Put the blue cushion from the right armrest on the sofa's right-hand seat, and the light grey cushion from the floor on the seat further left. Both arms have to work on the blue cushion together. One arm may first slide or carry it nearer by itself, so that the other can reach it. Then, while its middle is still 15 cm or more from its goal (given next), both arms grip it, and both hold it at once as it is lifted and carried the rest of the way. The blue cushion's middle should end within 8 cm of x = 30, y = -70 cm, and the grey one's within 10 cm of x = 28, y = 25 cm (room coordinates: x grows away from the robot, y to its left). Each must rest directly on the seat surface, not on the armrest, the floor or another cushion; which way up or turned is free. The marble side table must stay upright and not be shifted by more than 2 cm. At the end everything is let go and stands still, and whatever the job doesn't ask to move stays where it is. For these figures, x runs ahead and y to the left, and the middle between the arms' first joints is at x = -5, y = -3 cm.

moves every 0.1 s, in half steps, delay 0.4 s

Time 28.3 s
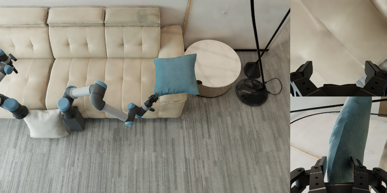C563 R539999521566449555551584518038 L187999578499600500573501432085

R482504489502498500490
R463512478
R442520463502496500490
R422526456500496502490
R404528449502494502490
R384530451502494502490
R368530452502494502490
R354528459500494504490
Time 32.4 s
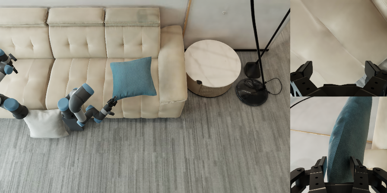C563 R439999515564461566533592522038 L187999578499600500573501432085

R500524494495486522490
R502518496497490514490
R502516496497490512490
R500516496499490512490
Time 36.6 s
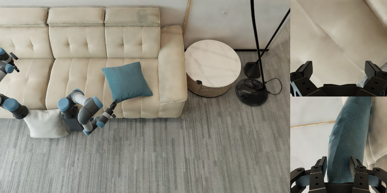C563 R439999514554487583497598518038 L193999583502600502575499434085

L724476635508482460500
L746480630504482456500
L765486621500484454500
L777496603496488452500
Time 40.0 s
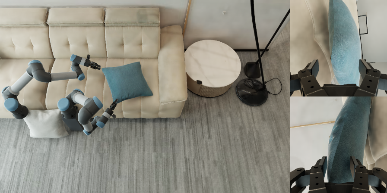C563 R439999514554487583496598518038 L393999601592529476524406477066

L530514491
L532514494
L532512494
L528512495
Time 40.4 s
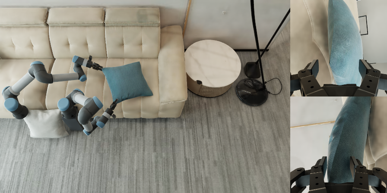C563 R439999514554487583496598518038 L398999599593529477524406476066

L528512493
L528512493
L528512493
L516510497
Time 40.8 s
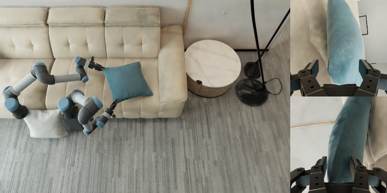C563 R439999514554487583496598518038 L404999598593529477524406476066

L506506498
L500504500500500500460
L500502500500500500460
L502500500500500500460
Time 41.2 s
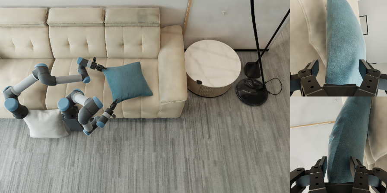C563 R439999514554487583496598518038 L408999596593529477524406476066

L500502500500500502460
L500502500500500502461
L500502498500500500463
L500500498500500500463
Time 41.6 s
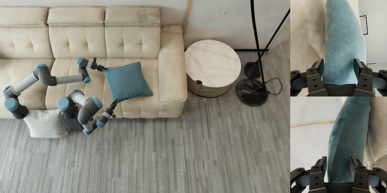C563 R439999513554487583496598518038 L409999596593529477524406476044

L500500500500500500463
hold
hold
hold
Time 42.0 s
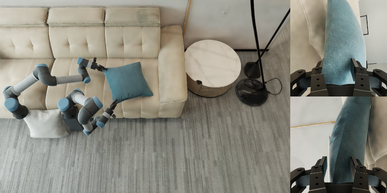C563 R439999513554487583496598518037 L409999596593529477524406476037

hold
R500488500 L500488498
R500476500 L500476498
R500466500 L500466498
R500464500 L502464500
R500472500 L500472500
R500472500 L500470498
R500470500 L500468498
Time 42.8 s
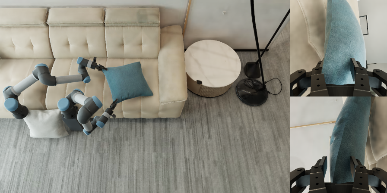C563 R439999513554487583496598518037 L409999596593530477524406476037

R500462500 L500460500
R500462500 L500460500
R498462500 L500458500
R498462500 L500458500
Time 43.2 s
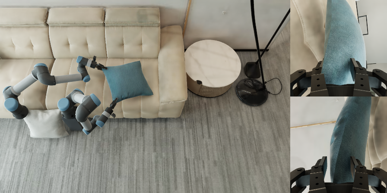C563 R439999513554487583496598518037 L409999596593530477524406476036

R498466502 L500462500
R500478502 L500474500
R500490500 L500484500
R500496500 L500490500
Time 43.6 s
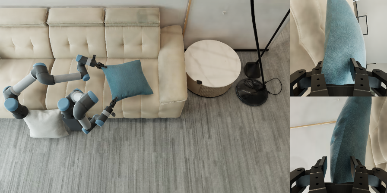C563 R439999513554487583496598518037 L409999596593530477524406476036

R498496500 L500492500
R500496500 L500494500
R500496500 L500494500
L500494498
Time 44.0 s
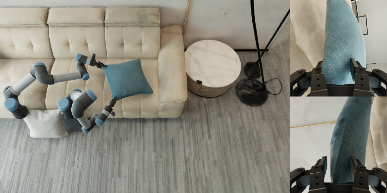C563 R439999513554487583496598518037 L409999596593530477524406476036

L500494500
L500496500
hold
hold
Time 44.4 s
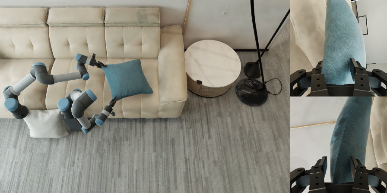C563 R439999513554487583496598518037 L409999596593530477524406476036

hold
R488498503 L488496501
R476496505 L476494503
R466496506 L466494504
R468498506 L468496504
R468498506 L468496504
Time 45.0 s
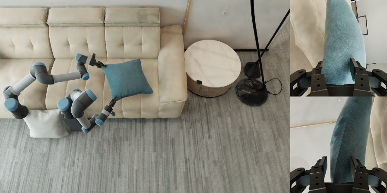C563 R439999513554487583496598518037 L409999597593530477524406476036

R468498506 L468496504
R466498506 L466496504
R478500505 L478498503
R478502505 L478500503
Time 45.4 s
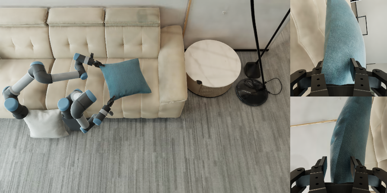C563 R433999514554487583497598517037 L404999598593530477524406476036

R476504505 L476502503
R466506506 L466502504
R466504506 L466502504
R466504506 L466502504
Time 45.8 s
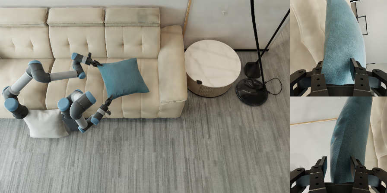C563 R428999515554487583497598517037 L399999599593530477524406476036

R466504506 L466502504
R466504506 L466504504
R476504505 L474502503
R476506505 L476504503
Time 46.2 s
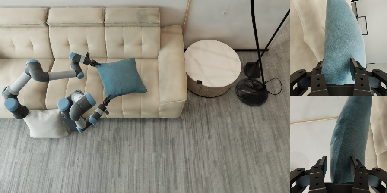C563 R423999516554487583497598517037 L393999600593530477524406476036

R476510505 L474508505
R468512506 L468512504
R468512506 L468512504
R468512506 L468510504
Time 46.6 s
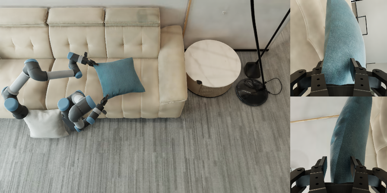C563 R418999517554487583497598517037 L388999601593530477524406476036

R468512506 L468510504
R468512506 L466510504
R480508505 L478508503
R482510505 L480510503
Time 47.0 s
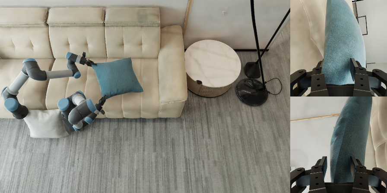C563 R413999518554487583497598517037 L383999602593530477524406476036

R482514505 L480516503
R474520505 L472522503
R476520505 L474520503
R476518505 L476518503
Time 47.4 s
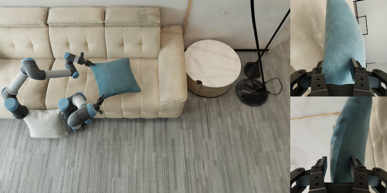C563 R408999519554487583497598517037 L378999603593530477524406476036

R480516505 L478516503
R482514503 L480514501
R486510503 L484512501
R488510501 L488512499
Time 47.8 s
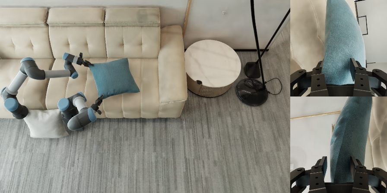C563 R404999520554487583497598517037 L374999603593530477524406476036

R490512502 L490512500
R492514502 L490516500
R494512502 L490516500
R494512502 L492518500
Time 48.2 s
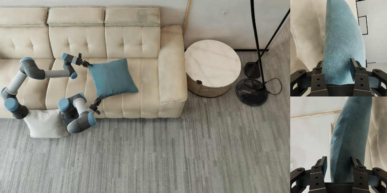C563 R401999521554487583497598517037 L371999604593530477524406476036

R494512502 L492518500
R496510502 L494520500
R496508500 L494520498
R496508500 L494520498
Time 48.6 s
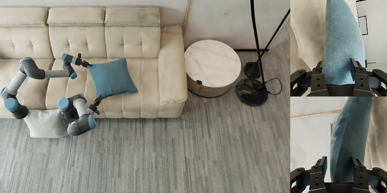C563 R399999521554487583497598517037 L370999604593529477524406476036

R496508500 L494518498
R498508500 L494518498
R498508500 L496518498
R498508500 L496520498
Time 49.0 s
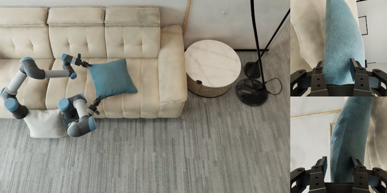C563 R398999521554487583497598517037 L369999605593529477524406476036

R498504500 L496518498
R500504500 L498516498
R500506500 L498516498
R500506500 L498518498
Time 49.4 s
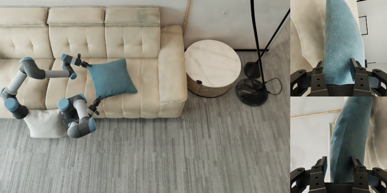C563 R398999521554487583497598517037 L368999605593529477524406476036

R500506500 L498518498
R500506500 L498518498
R500508500 L500520498
R500508500 L500520498
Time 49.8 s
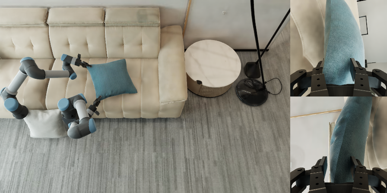C563 R398999521554487583497598517037 L368999605593529477524406476036

R500506500 L500520498
L498516498
L498514498
L498512498
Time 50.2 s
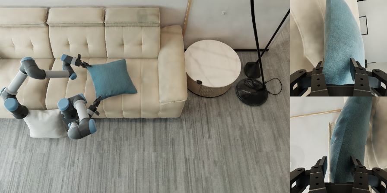C563 R398999521554487583497598517037 L368999605593529477524406476036

L500512498
L500512498
L500512498
L500510498
L500510498
L500510498
L500510498
L500510498
L500510498
L500510498
L500510498498500502531
L500510498498500502531
L500510498498500502531
L500510498498500502523
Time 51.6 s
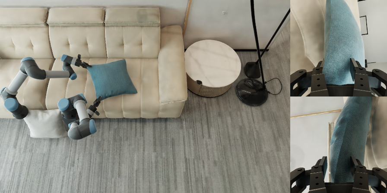C563 R397999521554487583497598517037 L368999605593529477523406476035

L500510498498500502511
L500508500
L498508500
L498508500
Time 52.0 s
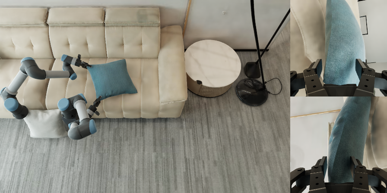C563 R397999521554487583497598517037 L368999605593529477524406476061

L500508500
L500506502
L500506502
L500506502
L488502505
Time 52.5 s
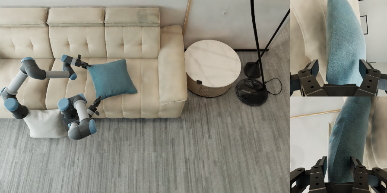C563 R397999521554487583497598517037 L368999604593529477524406477066

L478498507
L467492510
L467488510
L467484510
L470484509
R500508500500498496490 L470482509
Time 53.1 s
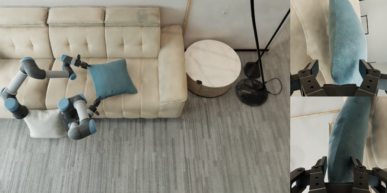C563 R397999521554487583497598518037 L366999605592530476524406477066

R498516498500498494490 L467480510
R498522498500498492490 L467478510
R496520500500498492490 L467478510
R496522500500498492490 L468480508
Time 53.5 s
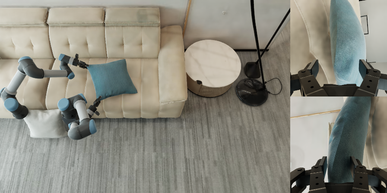C563 R398999521554487583497598518037 L360999606592530476525406477066

R496522500500496492490 L466480508
R496516500498498494490 L476484507
R496518500498496490490 L476488499496498506500
R496522498499496488490 L474492493489496512500
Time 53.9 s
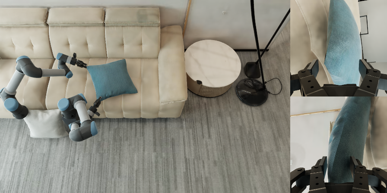C563 R397999521553484584501598518037 L355999608592530476525406477066

R496530498501496484490 L467492488485494517500
R496522500500496490490 L476492493489496514500
R496522500501496488490 L476492493487496513500
R498522500499496488490 L474492491487496513500
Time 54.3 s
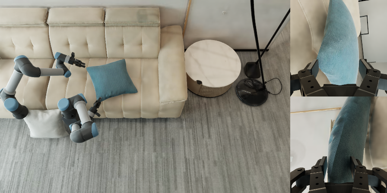C563 R397999521551482584505598519037 L351999608592531476527406479066

R498526498499496484490 L467492488483494517500
R498518500498496490490 L474492491489496514500
R498510500500496494525 L474492493487494513506
R498504502500498498525 L472494491487494515506
